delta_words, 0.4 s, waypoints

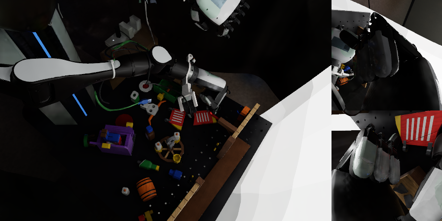R 120 647 346, 2 99 -12, -99 1 -12, 57, tips 38 112 71, 39 31 78, 24 75 5, 40 72 -8, 55 71 -20. L 131 452 503, -2 100 0, 81 1 -59, 22, tips 19 -96 80, 18 -47 81, 14 -73 18, 31 -74 7, 48 -74 -3. Camera 665, 0 88 48, 100 0 0

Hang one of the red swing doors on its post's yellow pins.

R left 1 down 2 tipaway 1 open 2t500500500i500500500 L right 0 tipaway 0 open 5t500501500i500499500
